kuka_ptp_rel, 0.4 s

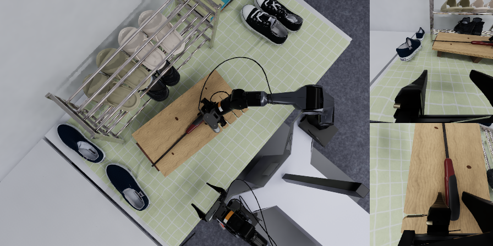R joints 37 118 -91 24 38 -66, 386 62 114, 27 49 -83, 96 -9 26, 48. L joints -1 -1 2 10 25 -11, 172 316 124, 92 7 -39, 8 -100 0, 100. Camera 328 259 1358, 8 -10 -99, -75 -67 1

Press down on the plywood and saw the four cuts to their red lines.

R: PTP_REL {A1 1.85, A2 10.87, A3 -24.84, A4 -12.03, A5 25.44, A6 16.56}
R: GRIP(52.4)
